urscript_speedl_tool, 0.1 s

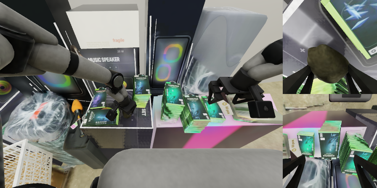R 295 300 255, 0 99 10, -100 0 0, 89. L -76 499 355, 11 99 12, -79 1 62, 52. Base. Camera 520, 0 72 70, 100 0 0

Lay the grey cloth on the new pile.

speedl(in_tool([0.000, 0.000, 0.000, 0.00, 0.00, 0.00]), a=5) # right
rq_move(3) # right
speedl(in_tool([0.001, 0.002, -0.010, -0.04, -0.02, 0.01]), a=5) # left
rq_move(169) # left
set_base([0.000, 0.000, 0.00])
